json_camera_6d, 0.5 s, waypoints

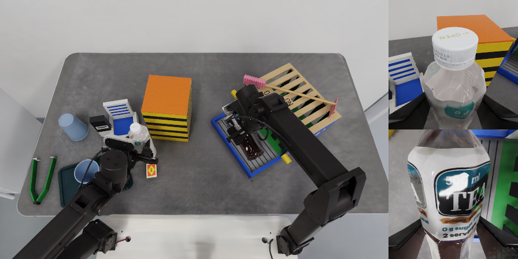R 172 15 816, -6 30 95, 84 -50 22, 62. L -170 32 742, 22 -59 78, 97 21 -11, 54. Camera 893, 0 -43 -90
{"right": {"position": [0.172, 0.015, 0.816], "rotation": [-0.544, -0.810, 0.219, 0.836, -0.504, 0.216], "gripper": 0.062}, "left": {"position": [-0.170, 0.032, 0.742], "rotation": [0.093, -0.780, -0.619, 0.972, 0.207, -0.114], "gripper": 0.054}}

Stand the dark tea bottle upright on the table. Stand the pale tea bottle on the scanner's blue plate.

{"right": {"position": [0.128, 0.004, 0.772], "rotation": [-0.548, -0.817, -0.181, 0.781, -0.577, 0.240], "gripper": 0.021}, "left": {"position": [-0.257, -0.020, 0.767], "rotation": [-0.066, -0.777, -0.626, 0.992, -0.120, 0.044], "gripper": 0.013}}
